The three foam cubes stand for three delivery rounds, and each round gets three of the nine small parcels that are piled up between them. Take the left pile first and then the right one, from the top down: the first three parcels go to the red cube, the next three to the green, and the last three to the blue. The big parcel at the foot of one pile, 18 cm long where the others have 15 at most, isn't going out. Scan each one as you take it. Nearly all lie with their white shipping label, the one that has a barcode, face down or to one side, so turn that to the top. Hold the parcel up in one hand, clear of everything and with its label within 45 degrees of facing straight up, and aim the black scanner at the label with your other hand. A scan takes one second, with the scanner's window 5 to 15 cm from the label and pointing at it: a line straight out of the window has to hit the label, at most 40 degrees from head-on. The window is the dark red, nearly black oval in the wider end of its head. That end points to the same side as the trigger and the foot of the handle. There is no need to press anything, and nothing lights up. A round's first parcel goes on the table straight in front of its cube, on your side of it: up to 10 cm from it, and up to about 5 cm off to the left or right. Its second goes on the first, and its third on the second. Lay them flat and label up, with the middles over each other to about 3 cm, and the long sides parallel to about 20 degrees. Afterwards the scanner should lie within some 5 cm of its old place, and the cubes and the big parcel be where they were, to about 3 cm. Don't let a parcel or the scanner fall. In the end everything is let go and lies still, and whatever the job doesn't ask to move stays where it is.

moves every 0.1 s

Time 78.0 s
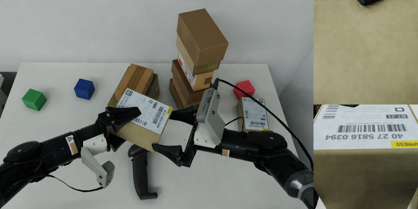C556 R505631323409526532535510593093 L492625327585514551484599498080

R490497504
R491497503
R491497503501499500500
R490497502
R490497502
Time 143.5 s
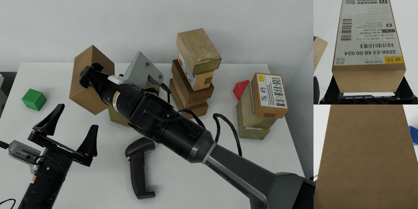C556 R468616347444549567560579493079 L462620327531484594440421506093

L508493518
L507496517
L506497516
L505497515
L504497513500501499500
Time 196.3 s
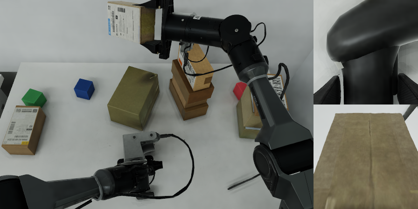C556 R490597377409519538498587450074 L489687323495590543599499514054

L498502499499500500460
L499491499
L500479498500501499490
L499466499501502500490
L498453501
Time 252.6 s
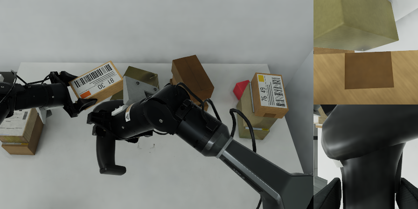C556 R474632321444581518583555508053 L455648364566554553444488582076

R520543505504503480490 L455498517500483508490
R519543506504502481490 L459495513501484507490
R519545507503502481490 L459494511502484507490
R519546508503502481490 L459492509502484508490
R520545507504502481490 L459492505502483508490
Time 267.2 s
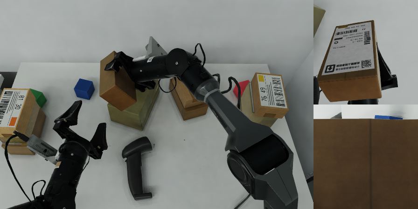C556 R474640371425559531560580494078 L463635337519504598451414513093

R484493495495500509490
R485493495496500509490
R484491494496500509490
R485490494496499509490
R487492494496499508490
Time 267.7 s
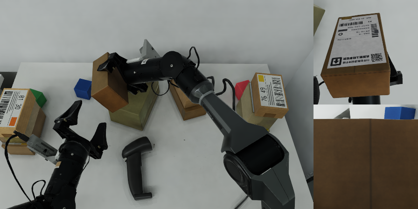C556 R469640369422555529555583491078 L464635337519504598451414513093

R488492495496499508490
R488491495497500508490
R488491495497499508490
R490491496497499506490
R493493496498499505490
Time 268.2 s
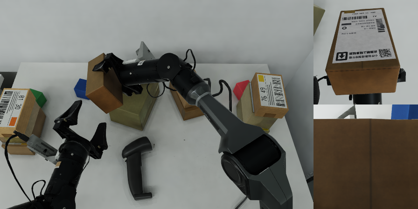C556 R466639368420553528551585488078 L464635337519504598451414513093

R495492497498499504490
R497492497499499504490
R497492497498499504490
R497492498499499504490
R498493498499499503490
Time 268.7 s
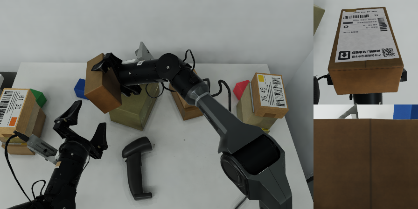C556 R465639368419551528550586487078 L464635337519504598451414513093

R499494498
R500496499
R500498499
hold
hold
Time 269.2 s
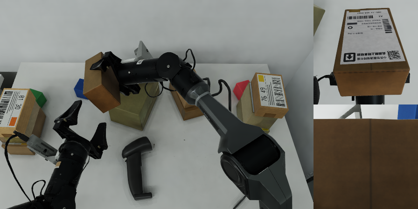C556 R465637368418550527549586487078 L463635337519504598451414513093

hold
hold
hold
L501498504
L502496507
L503497509501501500500
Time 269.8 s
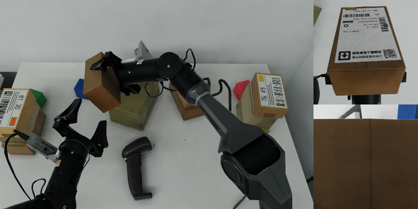C556 R465637368418550527549586487079 L464633338519502598450414511093

L504500508
L505504509
L505506509
L504507510
L504506509
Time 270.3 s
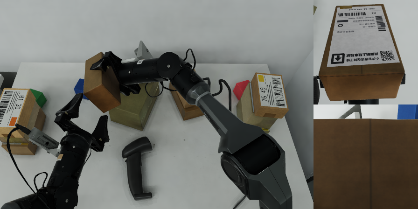C556 R465637368418550527549586487079 L464633341519501598450414511093

L504506507
L503506504
L502506502
L501505502
L501505502
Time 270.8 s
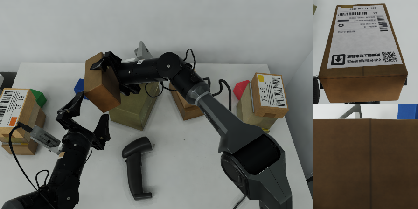C556 R465637368418550527549586487079 L465633342520501598450414511093

L501505502
L501504501
L501503501
hold
hold
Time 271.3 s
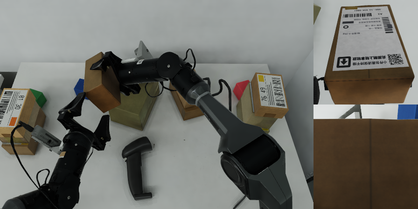C556 R465637368418550527549586487079 L465634343520503598451414513093

hold
hold
L501499511
L503498520500499500500
L503499518
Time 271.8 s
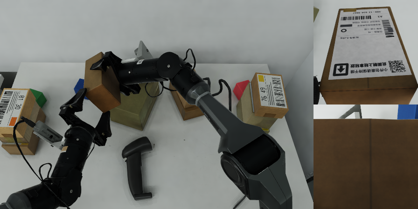C556 R465637368418550527549586487079 L466634346520503598451414512093

L504498516
L503498515
L502497515
L502496513
L501496508
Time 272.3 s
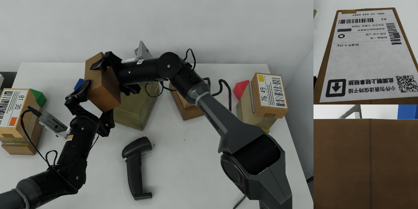C556 R465637368418550527549586487079 L467635353520504598452414513093

L501497506
L500497506
L501497507
L501496508
L501496507
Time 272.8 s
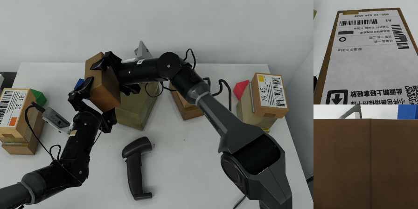C556 R465637368418550527549586487079 L468636356520504598452413514093

L499496504
L499495502
L498495500
L498495499
L498495499
L498495499
L498495499
L498495499
L498495499
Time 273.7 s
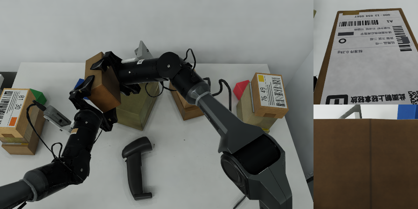C556 R465637368418550527549586487079 L468636357520504598452414514093

L498496499
L499497500
L499498500
hold
hold
hold
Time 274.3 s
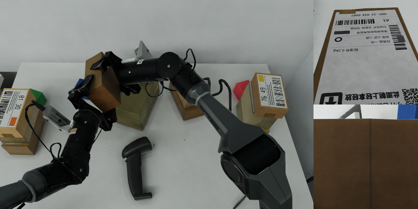C556 R465637368418550527549586487079 L468635357520503598451414513093

hold
hold
L500500500501500500460
L500500500501500500460
L500500500500500500460
L500500500501500501460
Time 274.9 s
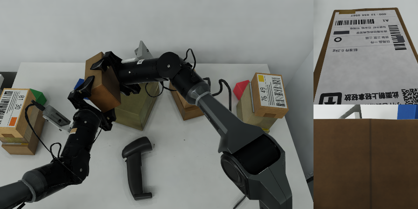C556 R465637368418550527549586487079 L468635357520503598451414513084

L500500500501500501460
R500500500500500500516
R500500500500500500516
R500500500500500500513
hold
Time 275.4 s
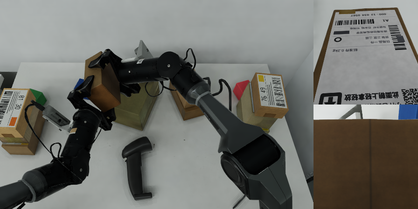C556 R465637368418550527548587487093 L468634357519503598450414512084

R501502500
hold
hold
R510498497
R519495494
R530488490499499499500
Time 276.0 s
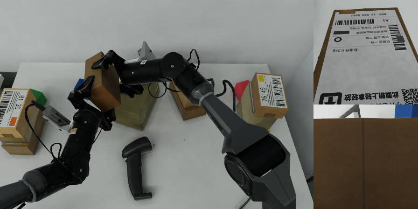C556 R467637367418550527549586487093 L468634357520503598451414512084

R536482487
R529485488
R529490485500499497500
R531495480500498494500
R526499482500498494500
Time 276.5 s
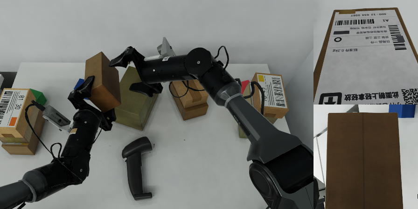C556 R480629363419551528549586487093 L468635357520503598451414512084

R527507480501498490500 L497501500500500503490
R529514476502498486500 L494503499501500506490
R530518474501498484500 L493504499501501508490
R527523471501498483500 L491505499501501511490
R524527469500498482500 L489505498501501513490
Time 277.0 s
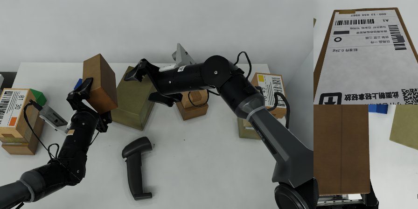C556 R493630352428563529564577492093 L465637357520504598460409512084

R520529469499497483500 L488505498501501514490
R515531468498496482500 L487507497501502515490
R513534465498496481500 L486508496501502516490
R512534468497496482500 L487507496501501514490
R512536469498496481485 L486507496501501515490
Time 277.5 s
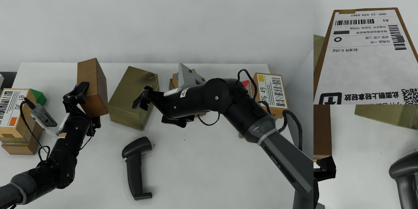C556 R499636339440575527577563496093 L460640356521507597478403512084

R511538469498496480485 L484508496501501516490
R510536474499497481492 L485507496501501514490
R507540475499496479500 L483507495502501516490
R505544475499495477500 L481507495502500518490
R505538483499497480500 L484505496502500514490
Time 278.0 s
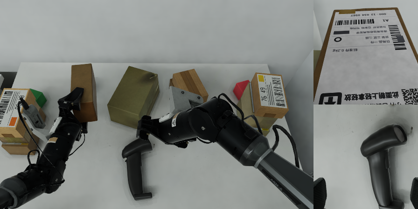C556 R501646325457587523590544502079 L453645354522511597502401510084

R501540486501497479500 L483505495502500514490
R495544488502496476500 L481506494503500516490
R497541492502497479500 L484504495502500513490
R492544494503497478500 L485503494503500513490
R488543496505497479500 L484502493504500513490
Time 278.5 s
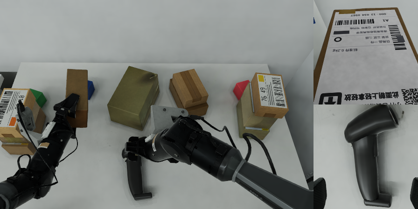C556 R497655318474593524596526507079 L448648351523513596522403508084

R487542496506497478500 L483503493504499513490
R488538497507497481500 L484501493504499512490
R491532498508497483500 L485500493504499511490
R495527501508498485500 L486499494504499509490
R497524502507498486500 L488499495503499508490
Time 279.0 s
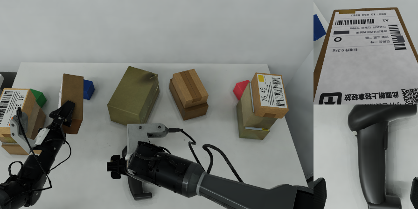C556 R489664313485595528599513511079 L444650348523514596537407505084

R500521504507498487500 L489499496503498506490
R503518506506498488500 L491498498503498504490
R507515508505498489515 L491499498503498504490
R509513509505498490515 L490499497502498504490
R510513509505498490509 L489500496502498505490
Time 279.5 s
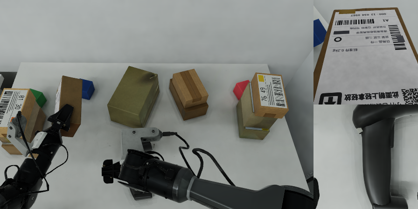C556 R487666311488594531599509511093 L442651346524514596546411502084

R510513509505498490500 L489501496502498505490
R510513509504498490500 L489500496502498505490
R509511508504499492500 L491498498502497503490
R507507506503499494500 L492497500502497501490
R505503504502499496500 L493497502502497499490
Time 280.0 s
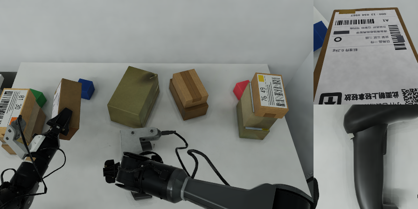C556 R489669313494594534599502513093 L441652344525514596551414500084

R503502501 L493498502501497499490
R502501500 L493498502501496499490
L493500502500496498490
L493500502500496499490
L495500501
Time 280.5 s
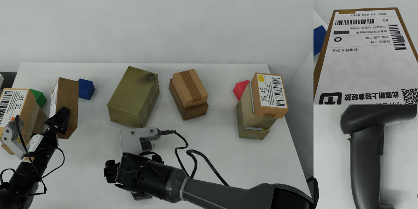C556 R489669314495594534599501513093 L439651344522513597550414500084

L497500501
hold
hold
hold
hold
R500511506
